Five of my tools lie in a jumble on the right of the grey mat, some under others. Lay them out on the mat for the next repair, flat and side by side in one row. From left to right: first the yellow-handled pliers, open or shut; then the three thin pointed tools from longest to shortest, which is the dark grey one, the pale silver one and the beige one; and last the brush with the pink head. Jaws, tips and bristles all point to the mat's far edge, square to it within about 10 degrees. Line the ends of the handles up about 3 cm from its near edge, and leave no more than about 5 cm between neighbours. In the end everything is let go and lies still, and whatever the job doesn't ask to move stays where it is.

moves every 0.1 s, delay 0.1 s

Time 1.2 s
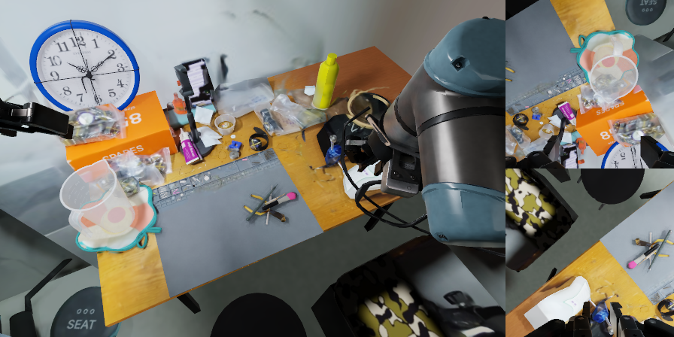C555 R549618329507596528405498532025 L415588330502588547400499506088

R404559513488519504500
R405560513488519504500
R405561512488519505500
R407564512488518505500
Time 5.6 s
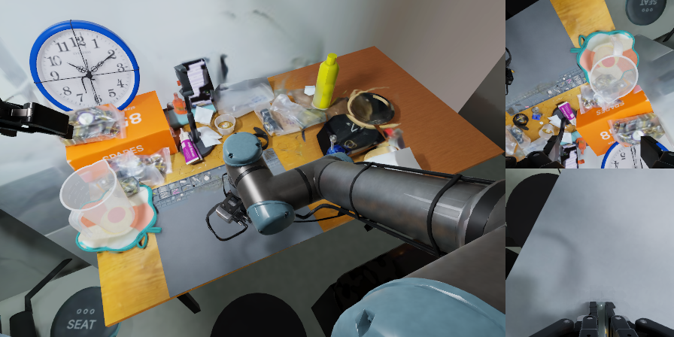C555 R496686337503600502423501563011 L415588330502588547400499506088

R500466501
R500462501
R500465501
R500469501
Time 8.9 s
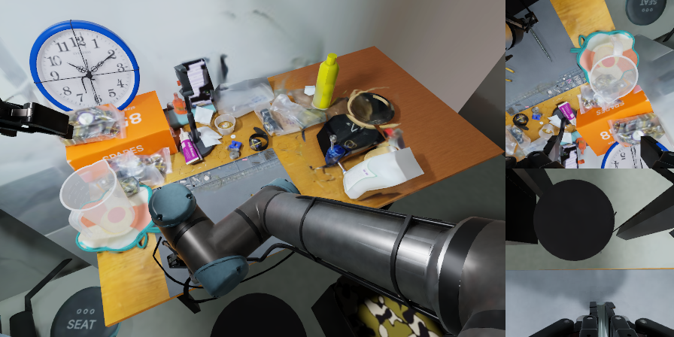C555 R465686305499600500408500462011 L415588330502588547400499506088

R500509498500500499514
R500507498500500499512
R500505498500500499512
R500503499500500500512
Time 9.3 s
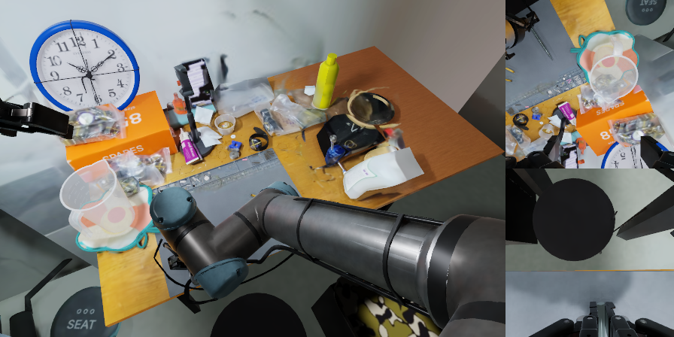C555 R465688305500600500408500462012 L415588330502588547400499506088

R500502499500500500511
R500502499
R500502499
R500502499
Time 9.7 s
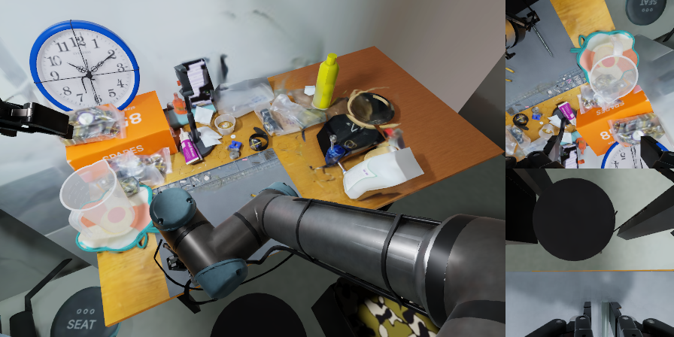C555 R465688305500600501408500462023 L415588330502588547400499506088

R500502499
R500502499
R501502499
hold
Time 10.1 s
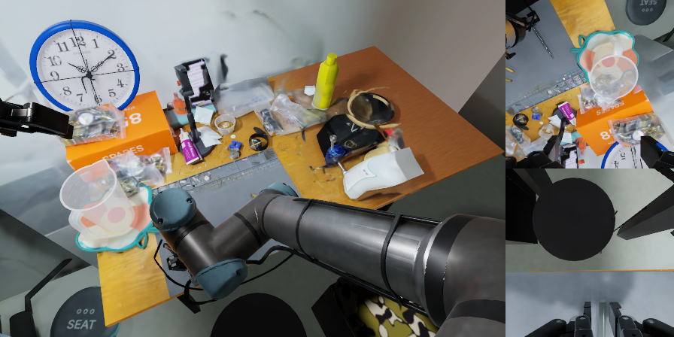C555 R465688305500600501408500462023 L415588330502588547400499506088

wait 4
R500491500
R500482500
R504462503499503500500
R507444507499506501500
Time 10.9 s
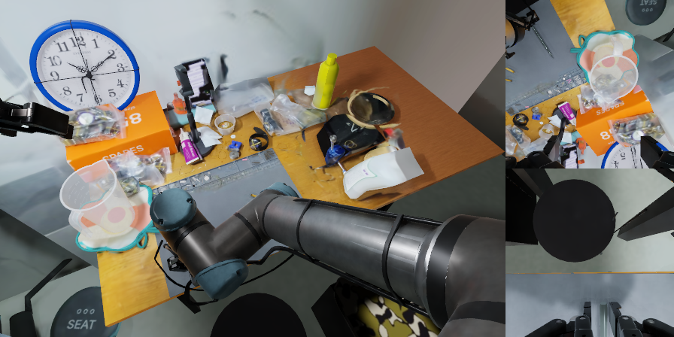C555 R465686304500600500408500462023 L415588330502588547400499506088

R526445521497521502514
R545450535496535503514
R562465548495548505514
R573477556495557507514
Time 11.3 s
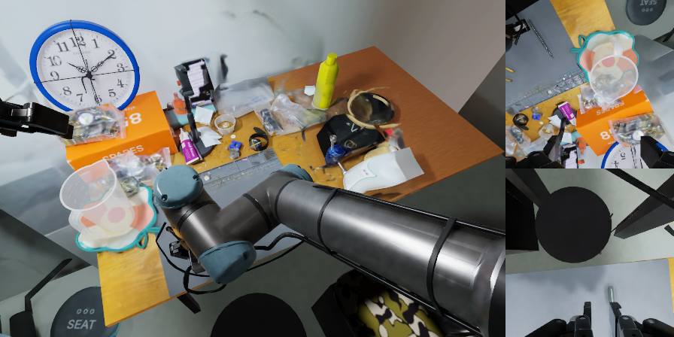C555 R472674310498600498402498480029 L415588330502588547400499506088

R580487560495562508508
R583492563496564509500
R584494564497566509500
R585495565498566510500
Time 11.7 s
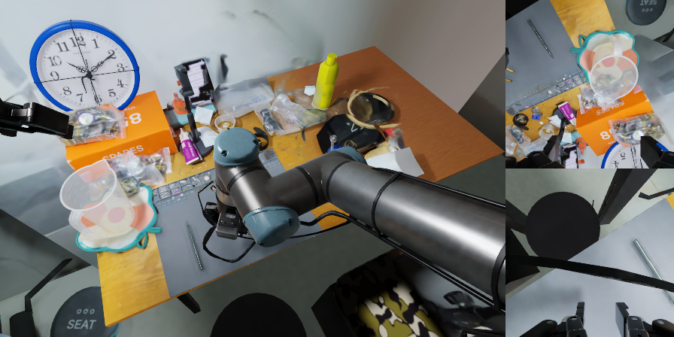C555 R491671325490599497405491531037 L415588330502588547400499506088

R583496563499564510500
R581496562500562510500
R570497553501550508500
R560497544501538506500
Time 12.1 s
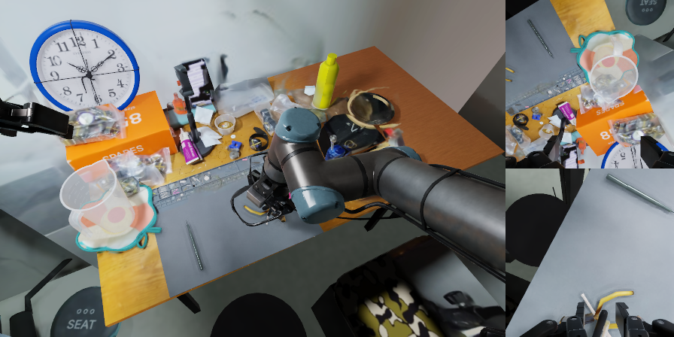C555 R511671340482598504435485574037 L415588330502588547400499506088

R545497533501525503500
R534497525501515502500
R524498518501509501500
R517499513500505501500
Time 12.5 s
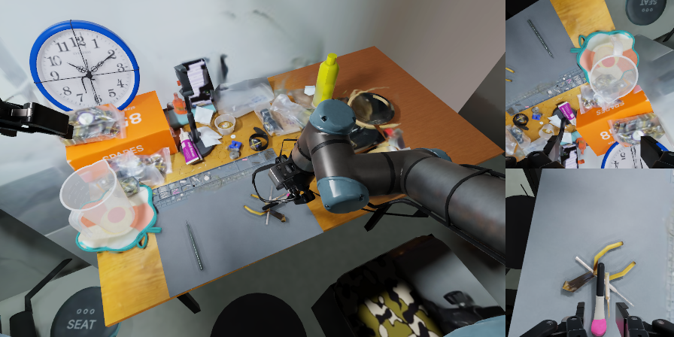C555 R521670347480598508452483586037 L415588330502588547400499506088

R511499509
R507499506
R504499504
R502499502
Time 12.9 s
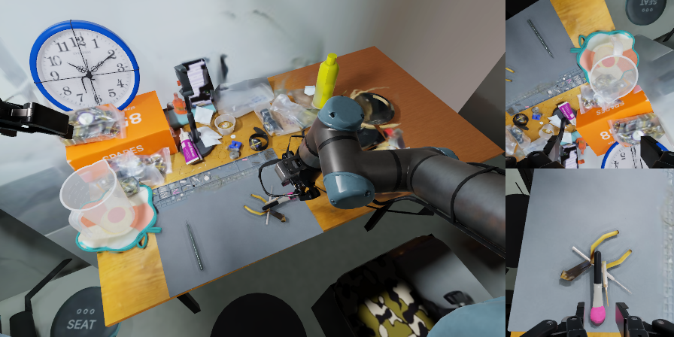C555 R524670349480598509454483587037 L415588330502588547400499506088

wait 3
R500509502
R499518504
R497532506
R495543506
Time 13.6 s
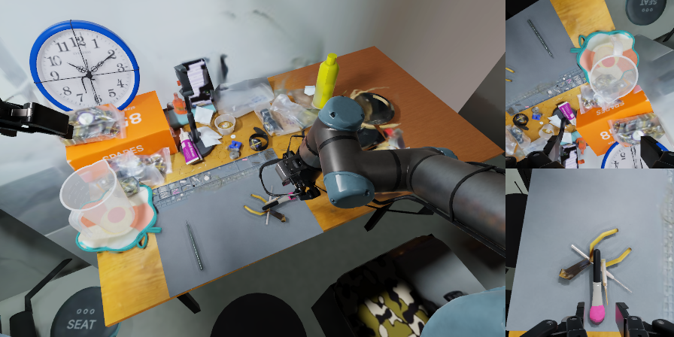C555 R524672350480598509454483587037 L415588330502588547400499506088

R494544505
R493541504
R494533502
R495526501
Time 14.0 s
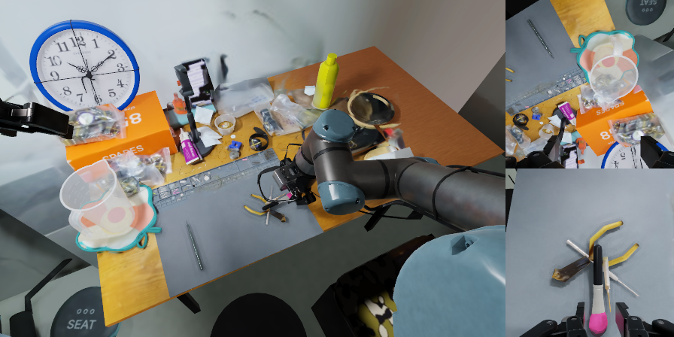C555 R522682352480598509454483587037 L415588330502588547400499506088

R496519501
R497514500
R498509500
R499506500
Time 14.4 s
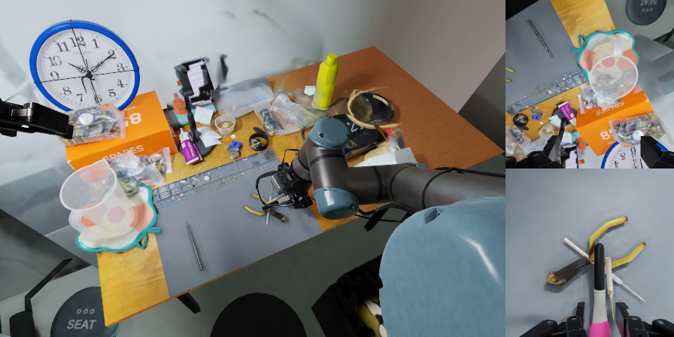C555 R522687352480598509454483587037 L415588330502588547400499506088

R499503499500499499463
R499502499500499499463
R499500499500499499463
hold
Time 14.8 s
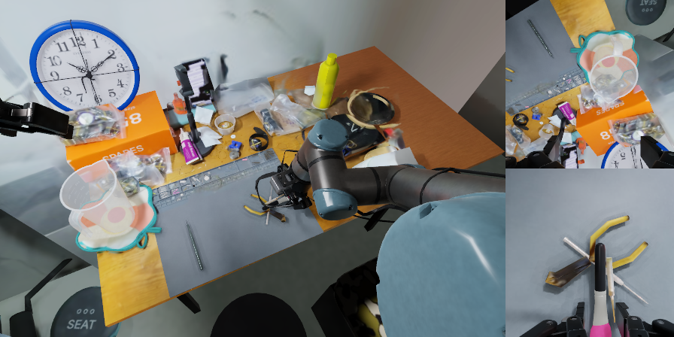C555 R522687352480598509454483587029 L415588330502588547400499506088

R500499500500500500471
R500499500500500500478
R500495500500500500478
R500491500500500500478
R500482500
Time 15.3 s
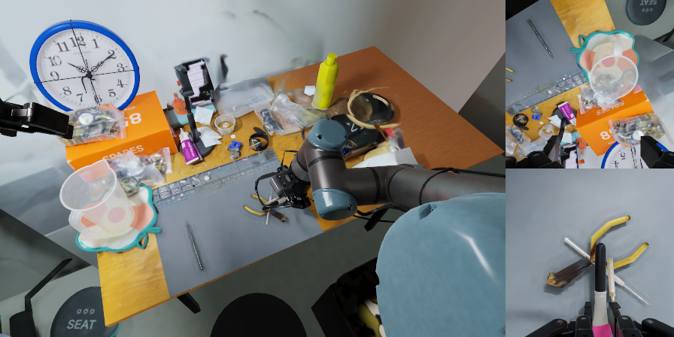C555 R521687352480598508453483587022 L415588330502588547400499506088

R500473501
R500467501
R500462501
R500465500
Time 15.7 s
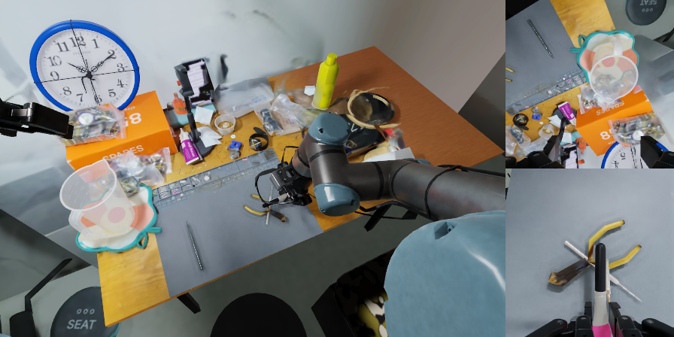C555 R521681352480598508453483587022 L415588330502588547400499506088

R500469500
R500476500
R500482500
R500488500
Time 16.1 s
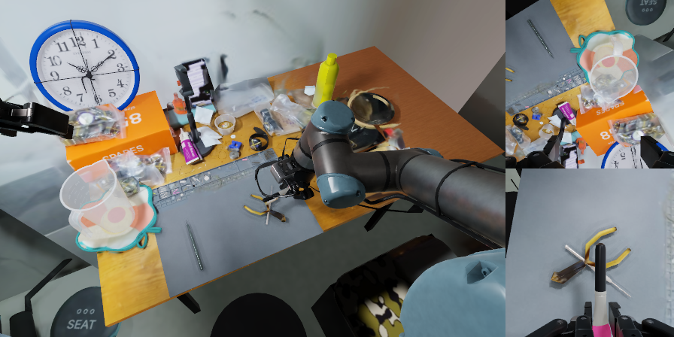C555 R521674352480598508453483587022 L415588330502588547400499506088

R500492501
R500495501
R500497501
R500498501
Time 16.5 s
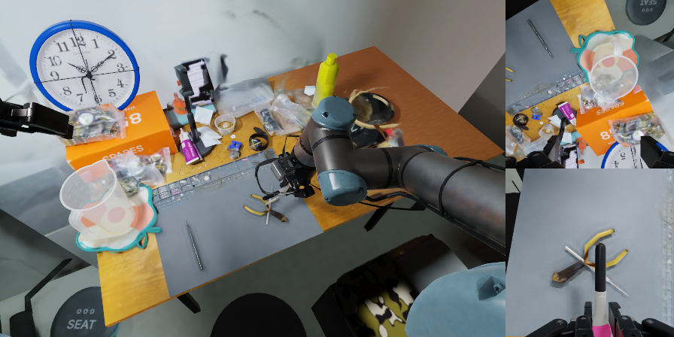C555 R521673352480598508453483587022 L415588330502588547400499506088

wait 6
R495500497500499500490
R491501494500498500490
R480502487501486499490
R469503481501475498490
R457504474502456496490
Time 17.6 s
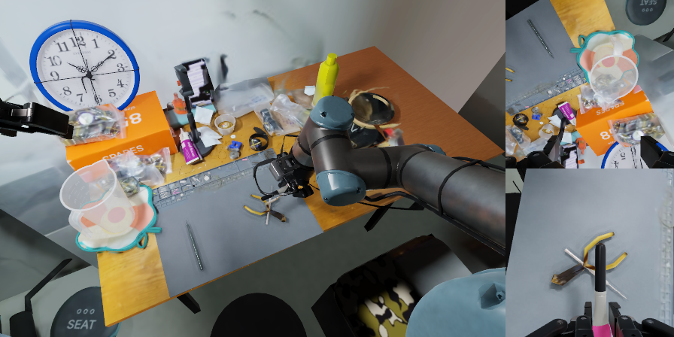C555 R519672350480598508448483584022 L415588330502588547400499506088

R448504468503441495490
R441505465504429494490
R437505462505422494490
R436506461506419495490
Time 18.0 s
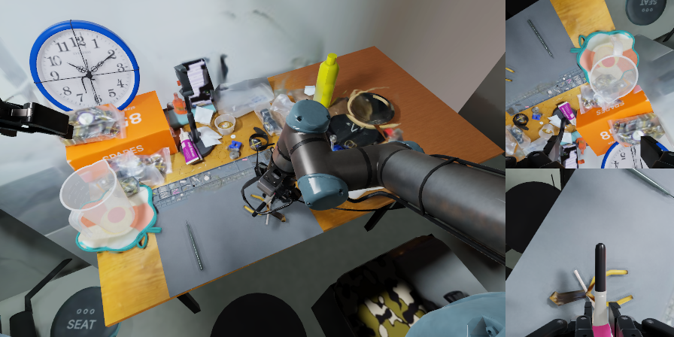C555 R506673343482598501414484549022 L415588330502588547400499506088

R435507460507417496490
R439515463506427497490
R444523465505437498490
R458530474504456499490
